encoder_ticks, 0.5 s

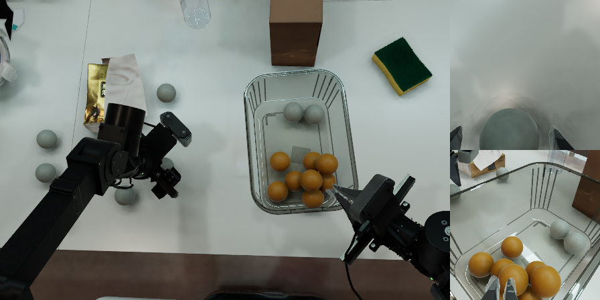R joints 22 60 20 15 -25 -13, 268 -113 135, 60 71 -37, 77 -64 2, 6. L joints -11 97 61 -39 9 34, 333 209 30, 18 -20 -96, -72 -70 1, 58. Camera 150 9 845, 25 9 -96, 3 -100 -8
2296,2726,2272,2214,1766,1898,6,1924,3150,2740,1605,2147,2438,58

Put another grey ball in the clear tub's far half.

2294,2732,2263,2181,1776,1898,6,1922,3153,2739,1611,2144,2434,25
